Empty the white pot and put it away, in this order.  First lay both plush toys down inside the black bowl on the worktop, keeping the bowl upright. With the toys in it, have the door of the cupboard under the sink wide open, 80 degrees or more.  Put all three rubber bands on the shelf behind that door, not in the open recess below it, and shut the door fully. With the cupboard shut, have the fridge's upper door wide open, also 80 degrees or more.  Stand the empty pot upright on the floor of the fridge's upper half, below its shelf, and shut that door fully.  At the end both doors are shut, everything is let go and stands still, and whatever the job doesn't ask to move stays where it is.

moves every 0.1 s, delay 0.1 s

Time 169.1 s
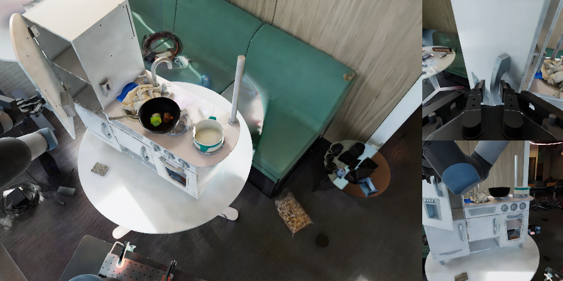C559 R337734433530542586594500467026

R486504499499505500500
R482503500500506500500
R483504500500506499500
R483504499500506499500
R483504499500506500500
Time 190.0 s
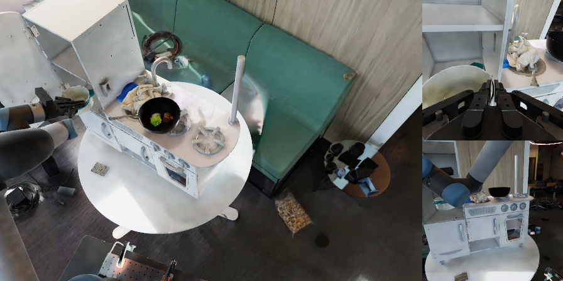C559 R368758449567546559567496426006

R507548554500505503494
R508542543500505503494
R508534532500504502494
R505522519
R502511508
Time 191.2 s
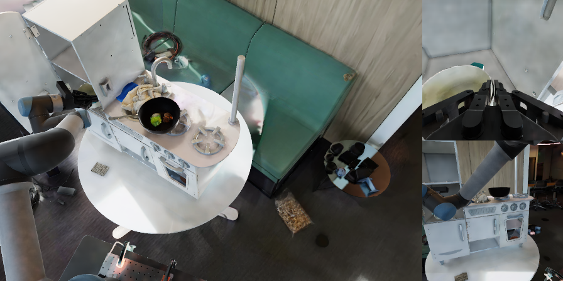C559 R371779472569549553561499421006

R507503511
R507502510500502500494
R506502509
R505502508
R505503508500501500494
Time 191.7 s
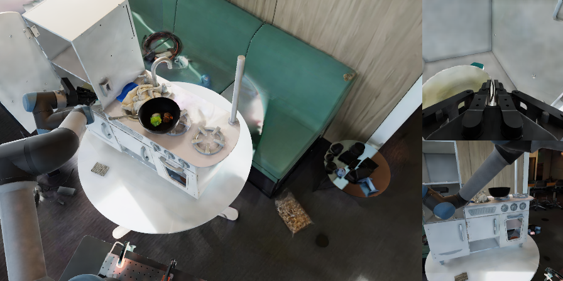C559 R374779476570549552559500420006

R503502505
R503502504
R503501504
R503501505500501500494
R503501505
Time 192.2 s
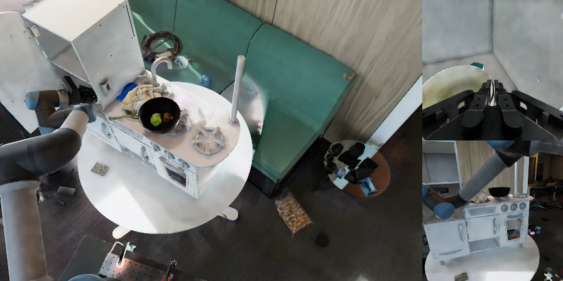C559 R375780479571549551559500419006

R503501504
R503501504
R502501504
R502501504
R502501503499501500494
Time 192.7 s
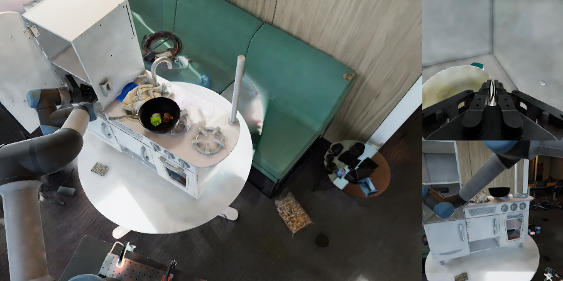C559 R376780481571549551558500419006

R502501503
R502501502
R502501502
R501502501
R500503501
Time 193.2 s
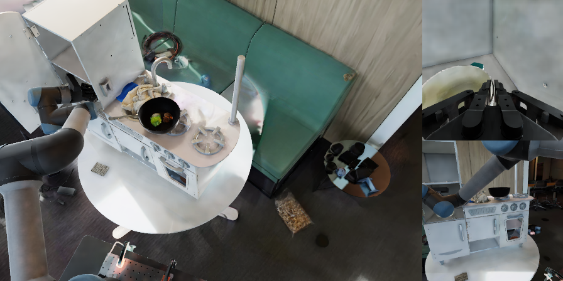C559 R377780482571549550557500418006

R500504500
R500503500
R500502500
hold
R500501500500500499518
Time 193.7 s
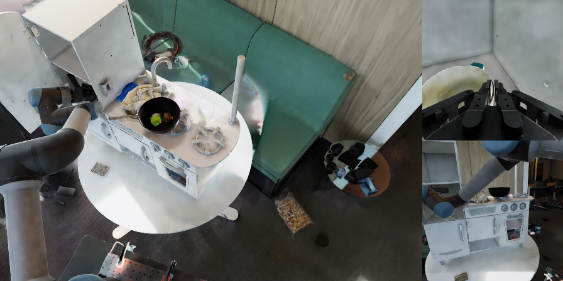C559 R377781482572549550557500418006

R500501500500500499518
R500501500500500500518
R500500500500500500507
hold
R500497500
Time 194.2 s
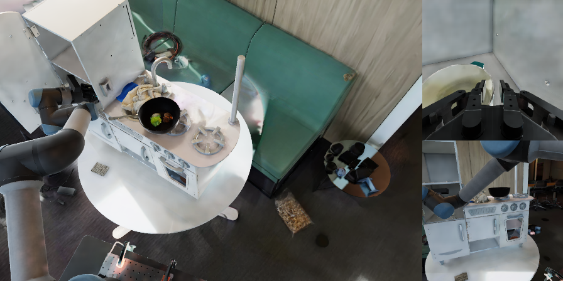C559 R377781482572549550557500418023

R499498500
R499496500
R500496500
R500496500
R500497500
R499497501
R500497501
R500497501
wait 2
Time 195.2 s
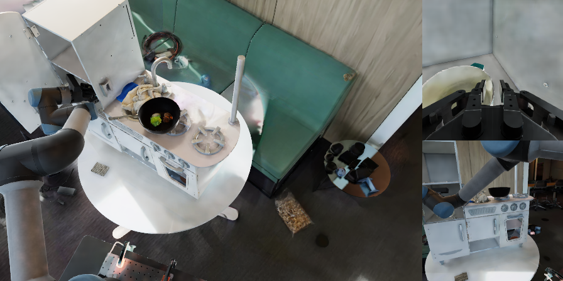C559 R377780482572549550557499418023

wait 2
R495498497
R490497494
R487497491
R488497492
R492498494
R492495494
R491493493
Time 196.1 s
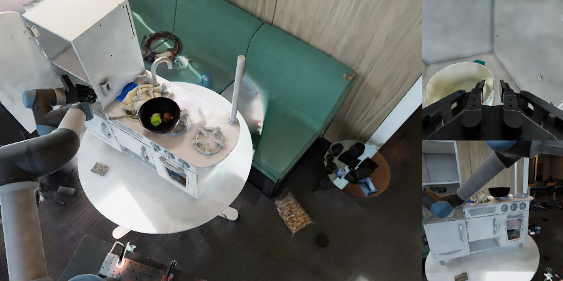C559 R373779479572549550557500418023

R488490492
R489491493
R491491491500500500476
R492490490500500500476
R493490489500500500478
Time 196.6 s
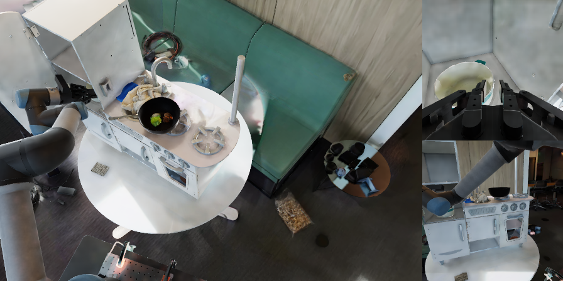C559 R369775476572549550557500418015

R495494494500500500493
R498498497
hold
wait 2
R491502493501499500499
R467505474502496500499
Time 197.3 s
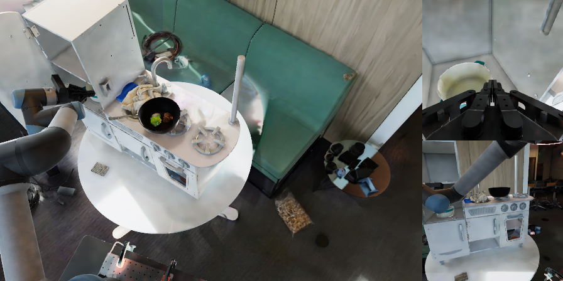C559 R367773473572549550557500418001

R437508447505493500499
R415509420507489501499
R409507400508488501499
R416505389508487502499
R431502392508488502499
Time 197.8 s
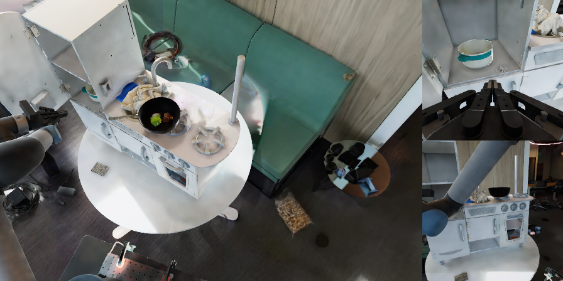C559 R337776443564544563568507427001

R451500408507489502499
R471498438504493501499
R488498471502497501499
R497499493
hold
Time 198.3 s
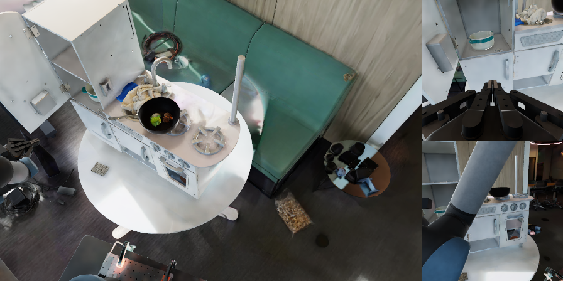C559 R321776412555541573576513436001

hold
hold
R495500504
R483498513498499499499
R467494524497498498499
R452490533495497497499
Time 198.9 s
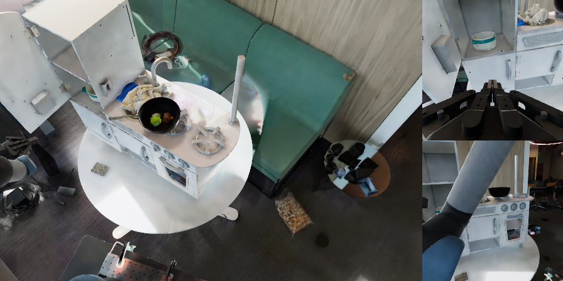C559 R317775415554541573576513436001

R444486536494497496499
R441482535493497496499
R445480530494497496499
R452479524495497497499
R463483517496498497499
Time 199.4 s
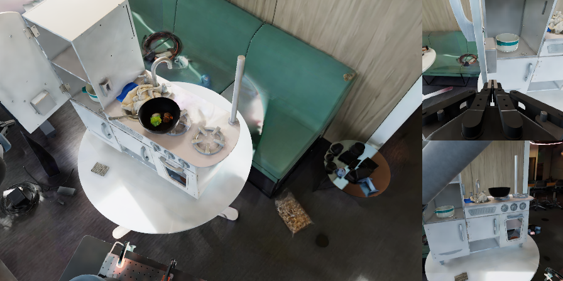C559 R293766430553544572579504439001

R476490509496499498499
R489499503
R497504500
R500506499
R500506499
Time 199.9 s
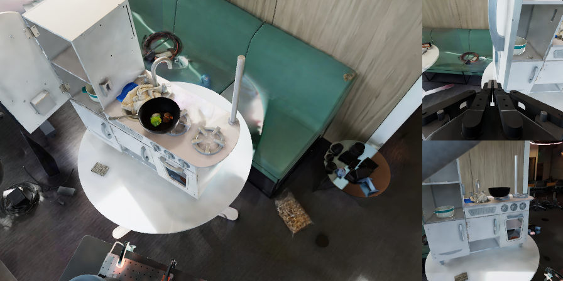C559 R285760434553546571580500440001

R500506499
R500506500
R500504500
R500502500
hold
hold
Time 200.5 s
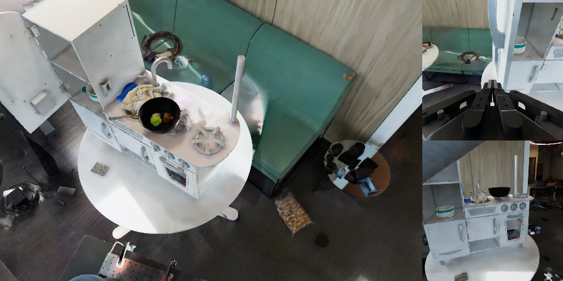C559 R285762434553546571580500440001

R504501504
R507501509
R510501513
R511501514
R512500514
R512500514
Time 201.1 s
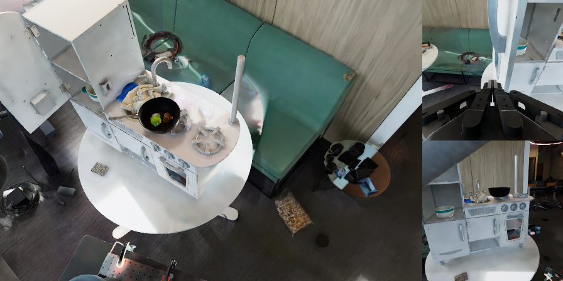C559 R288762438553546571580500440001

R511500514
R507501509
R509500501
R511500494
R511499493
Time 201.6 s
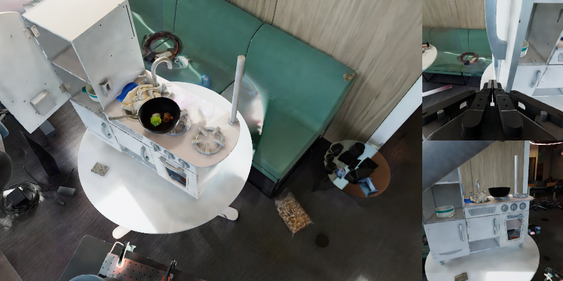C559 R292763441553546571580500440001

R511497494
R513495495
R516494494501499500499
R516493494
R511494495
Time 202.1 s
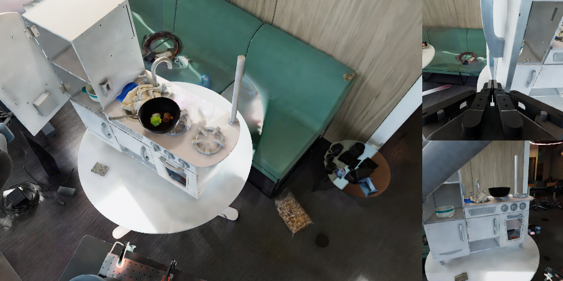C559 R298764437553546571580499441001

R511493495
R512494495
R515493493
R515494494
R511493496
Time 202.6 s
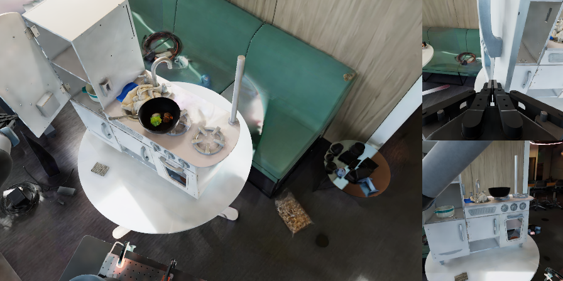C559 R303764434553546572581499441001

R512494497
R513493497
R517494496
R517493497500499501499
R512494498
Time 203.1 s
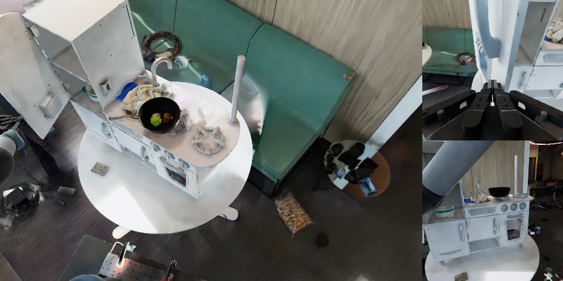C559 R309764432553546572581499441001

R512493498
R513494497
R517494496
R517494496
R512493498
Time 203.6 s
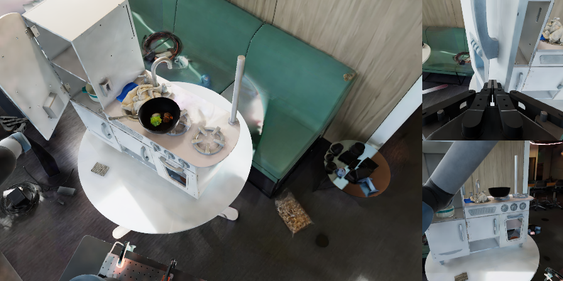C559 R315764431552546572581499442001

R513493499
R514494500
R518494500501499500499
R517494500
R518494500
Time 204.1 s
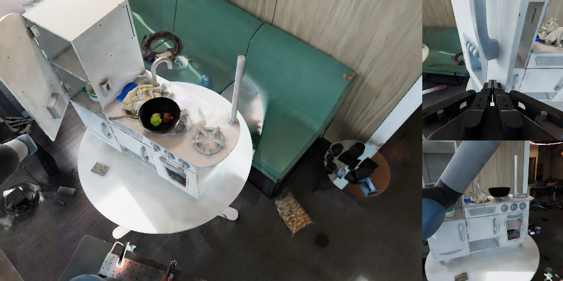C559 R321763430552546572582499442001

R518494499
R518494500
R516494500
R517494501
R517494502
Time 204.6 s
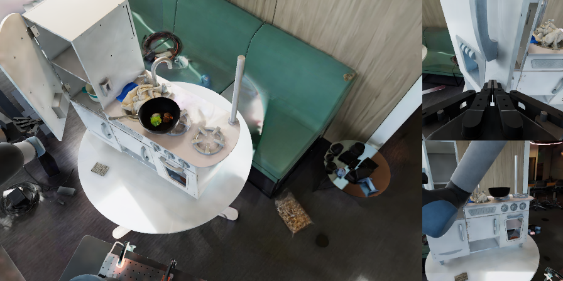C559 R328763429551546573582499442001

R518494503
R517495503
R518495502
R518494503501499500499
R518494503
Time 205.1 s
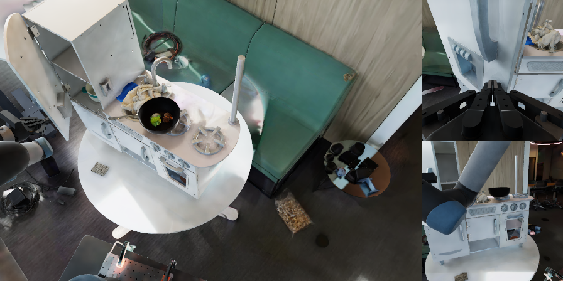C559 R336763430551546573582499443001

R515494503
R515495503
R516494505
R517494506
R517494506
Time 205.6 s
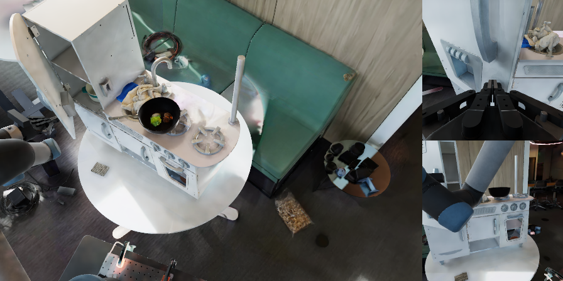C559 R343763432551545573582499443001

R517495506500499501499
R517495506
R517494506
R515494505
R515494507
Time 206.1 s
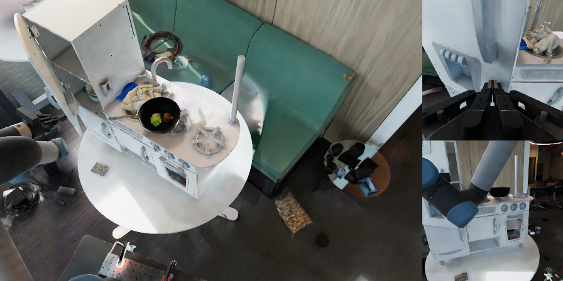C559 R349763434550546573583500444001

R515495508
R516495509
R515495509
R515496509
R516497509501499500499
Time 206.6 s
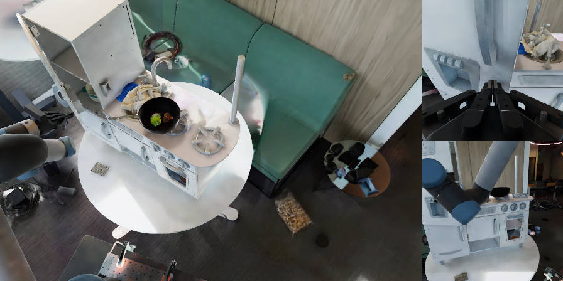C559 R356763437550546574583500444001

R516497509
R514498508
R513499508
R513499510
R514499512
